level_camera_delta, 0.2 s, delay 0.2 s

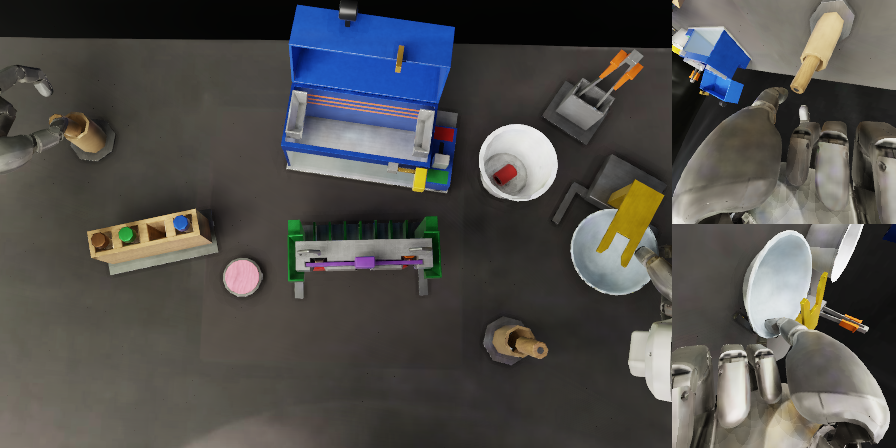R 393 813 99, -35 77 53, -89 -46 8, 0, tips -44 -83 192, -43 -88 191, -29 -70 100, -9 -76 95, 9 -85 85. L -349 734 264, 49 80 35, -45 -11 88, 31, tips -47 77 194, -44 115 194, -23 78 97, -4 79 91, 17 85 83. Camera 866, -1 99 16, 100 1 0

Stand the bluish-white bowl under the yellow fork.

R501509500500500500499t500501501i500499500 L500500500500500500502t500500500i500499500m500500500r500500500
